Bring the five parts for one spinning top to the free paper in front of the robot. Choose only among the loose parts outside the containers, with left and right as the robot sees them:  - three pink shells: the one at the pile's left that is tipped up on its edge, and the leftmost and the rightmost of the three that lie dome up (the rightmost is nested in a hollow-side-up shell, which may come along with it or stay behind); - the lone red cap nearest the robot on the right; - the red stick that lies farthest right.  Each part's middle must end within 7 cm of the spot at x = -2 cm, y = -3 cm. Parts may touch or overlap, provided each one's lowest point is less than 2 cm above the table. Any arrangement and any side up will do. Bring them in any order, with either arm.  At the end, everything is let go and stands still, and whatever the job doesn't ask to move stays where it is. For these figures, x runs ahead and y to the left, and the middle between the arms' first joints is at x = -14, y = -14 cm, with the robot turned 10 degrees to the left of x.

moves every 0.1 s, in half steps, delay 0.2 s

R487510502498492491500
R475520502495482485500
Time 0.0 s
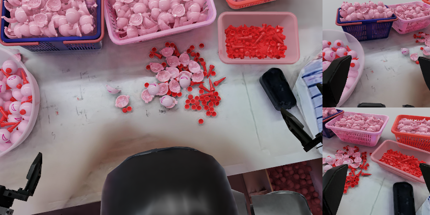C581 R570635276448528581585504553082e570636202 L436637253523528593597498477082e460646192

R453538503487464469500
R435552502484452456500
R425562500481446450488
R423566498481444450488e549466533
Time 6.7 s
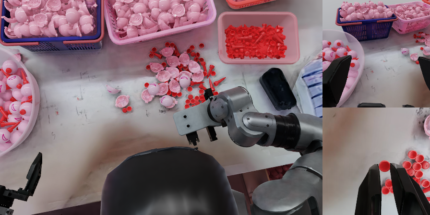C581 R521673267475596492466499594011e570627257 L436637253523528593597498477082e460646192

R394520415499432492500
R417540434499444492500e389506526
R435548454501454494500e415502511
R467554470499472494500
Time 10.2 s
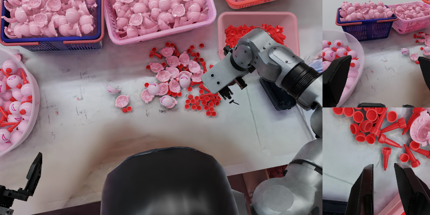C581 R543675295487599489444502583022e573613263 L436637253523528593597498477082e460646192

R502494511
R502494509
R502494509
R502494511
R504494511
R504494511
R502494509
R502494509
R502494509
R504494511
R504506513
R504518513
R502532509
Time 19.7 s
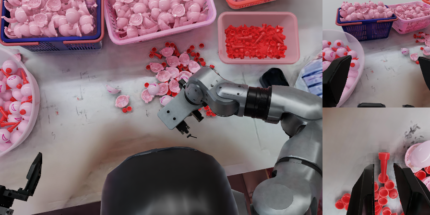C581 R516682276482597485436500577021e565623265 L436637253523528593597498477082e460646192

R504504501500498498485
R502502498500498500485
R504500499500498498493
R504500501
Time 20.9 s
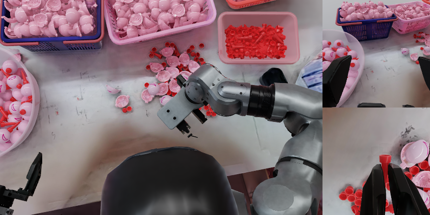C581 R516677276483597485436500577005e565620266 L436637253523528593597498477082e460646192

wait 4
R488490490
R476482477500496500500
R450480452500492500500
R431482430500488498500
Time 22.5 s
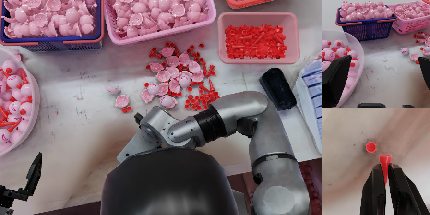C581 R494680255485597483428501569005e543629267 L436637253523528593597498477082e460646192

R498514498500498500509
R500510498
R501506496500498500517
R501504496500498500517
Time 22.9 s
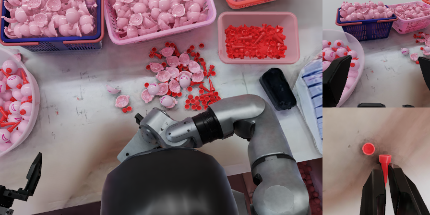C581 R494683255485597483427501569006e543630266 L436637253523528593597498477082e460646192

R501504496500498500509
R499504496
R501504496
R500504498
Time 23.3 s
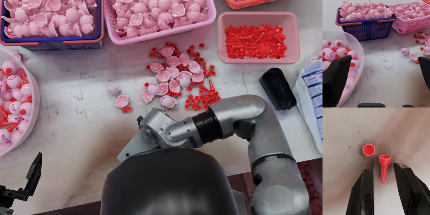C581 R494683255485597483427500568022e543630266 L436637253523528593597498477082e460646192

R501504496
R501504496
R501502496
R501504496
R501504496
R501504496
R501504496
R501502496
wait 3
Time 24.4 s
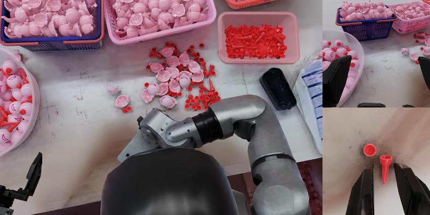C581 R494683255485597483427501568022e544629267 L436637253523528593597498477082e460646192

R505482507
R510462514
R529440550504492499500
R549430578505486497500
R560444594505482497507
R553462587500480498507
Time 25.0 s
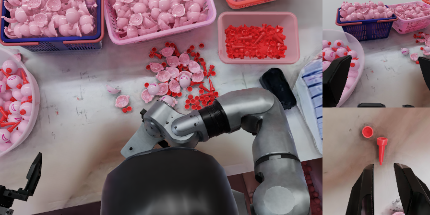C581 R500675264488598487425500567022e548624269 L436637253523528593597498477082e460646192

R549482588502482498508
R548488592502482498505e528456505
R547496590504484499505e515464505
R550504591502486498500
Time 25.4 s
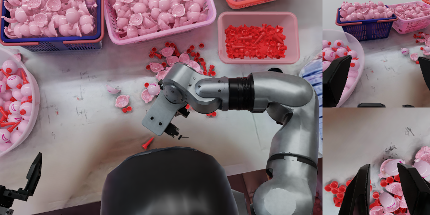C581 R510671280492599487418501558032e557616271 L436637253523528593597498477082e460646192

R542510573502488498500
R535508563502492500500
R523506543502494500500
R516504533
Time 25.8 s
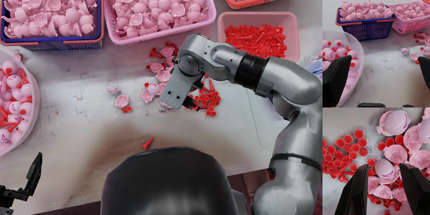C581 R518673292494599487414502551034e557612272 L436637253523528593597498477082e460646192

R508498522
R503494515
R500492510
R500492510
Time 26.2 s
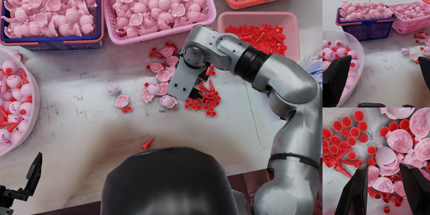C581 R520674295495599487413502549034e556613272 L436637253523528593597498477082e460646192

R498492510
R498492510
R500492510
R501494508
R499494508
R499494508
R500494510
R500494510
R499492508
R496504509
R494518509
R495530507
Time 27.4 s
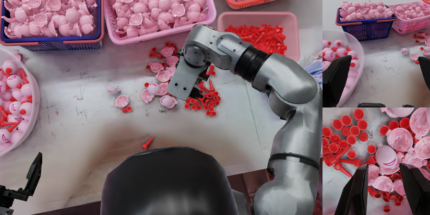C581 R520674295495599487413502549034e556614272 L436637253523528593597498477082e460646192

R501536506
R501528504
R501520506
R503510507
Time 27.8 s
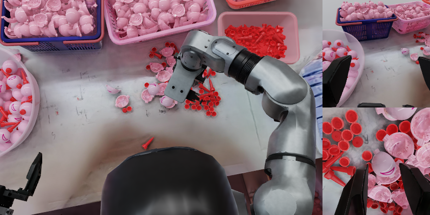C581 R518680295494599487413501549034e554616272 L436637253523528593597498477082e460646192

R501506506
R503500507502502500483
R503496505502502500483
R503494505502502500480
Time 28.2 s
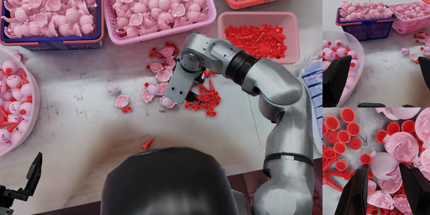C581 R518682295494599488413501549030e553617272 L436637253523528593597498477082e460646192

R501494504500502500480
R501480504500502500480
R501464506
R497452506
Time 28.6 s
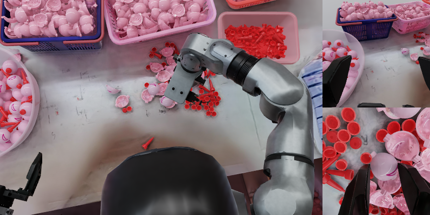C581 R519682295495599488413502549030e554616272 L436637253523528593597498477082e460646192

R491448504
R495464505
R493480503
R495490505
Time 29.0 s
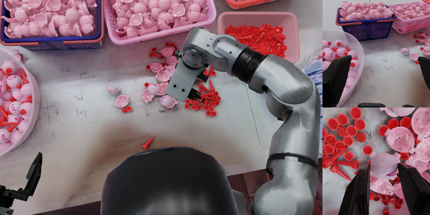C581 R519675295496599488413502549030e555614272 L436637253523528593597498477082e460646192

R497490506
R497490508
R497490508
R497490508
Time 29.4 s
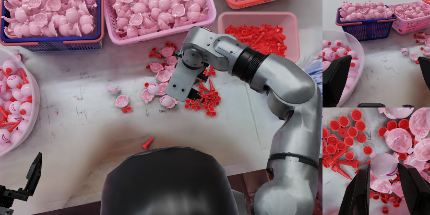C581 R519675295496599488413502549030e556613272 L436637253523528593597498477082e460646192

R497490508
R497490508
R497490508
R497490508
R497494506
R499496504
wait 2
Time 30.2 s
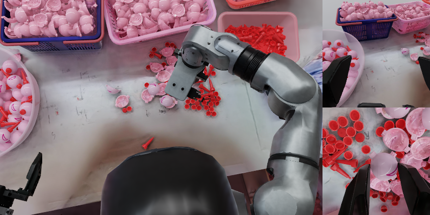C581 R519674296494599488413501549030e556613272 L436637253523528593597498477082e460646192

R488492490
R477488480
R451482448498500502490
R430480426
R414486405495500503490
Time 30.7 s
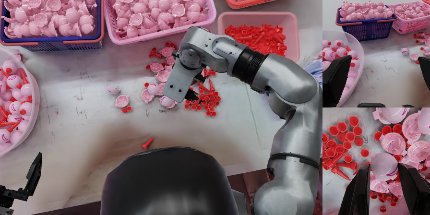C581 R515672293494599488413501550030e555613273 L436637253523528593597498477082e460646192

R409494400495500503490
R407508396495502503490
R411518398495502503490e419520497
R431532420e428522491
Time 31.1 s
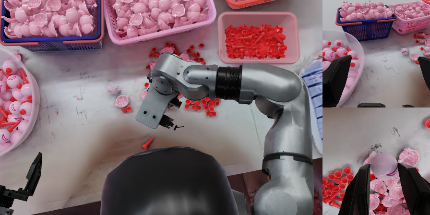C581 R499671275492598484413501549030e547615273 L436637253523528593597498477082e460646192

R447540435498502500490
R470544462
R483544481
R493534493
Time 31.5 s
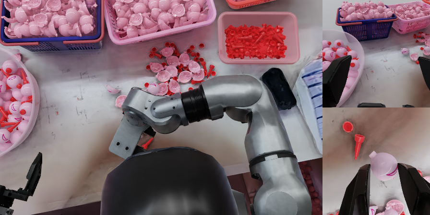C581 R487676262491598482413501549030e537619272 L436637253523528593597498477082e460646192

R496526497
R498516498
R499510496
R499506496500498500514
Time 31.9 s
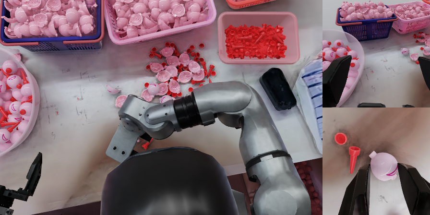C581 R487681262491598483414501551030e534621270 L436637253523528593597498477082e460646192

R499504496500498500508
R499502496500498500505
R499502494
R499502494
